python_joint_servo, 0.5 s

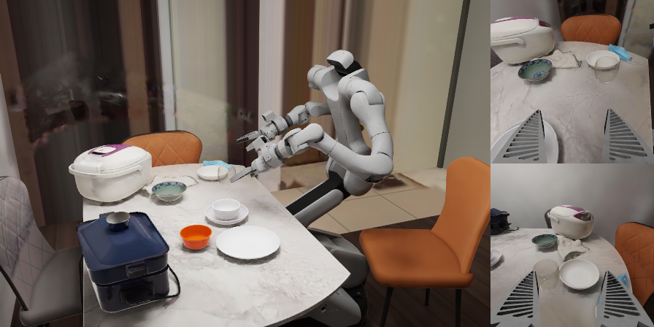R joints -144 4 9 -166 5 -24 7, 349 -265 159, 92 -1 -38, 0 -100 1, 119. L joints 69 43 3 -137 -11 60 -55, 474 62 126, 39 -67 -63, -89 -44 -9, 113. Camera 1067 1677 817, -33 -88 -34, -94 35 0
right.servo_j([-2.512, 0.070, 0.160, -2.901, 0.085, -0.425, 0.119])
right.gripper.move(0.119)
left.servo_j([1.209, 0.742, 0.058, -2.385, -0.189, 1.041, -0.953])
left.gripper.move(0.113)

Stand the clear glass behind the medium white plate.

left.servo_j([1.169, 0.541, 0.321, -2.391, -0.162, 1.039, -0.799])
left.gripper.move(0.120)
